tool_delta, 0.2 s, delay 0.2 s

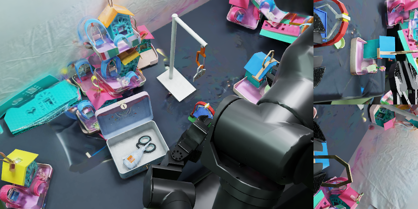R 377 941 612, -62 21 76, 61 -48 63, 18. L 179 1005 456, 58 42 70, 76 5 -65, 19. Camera 1084, 0 89 46, 100 0 0

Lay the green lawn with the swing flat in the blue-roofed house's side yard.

R469497457517492505512 L500498510501500500499
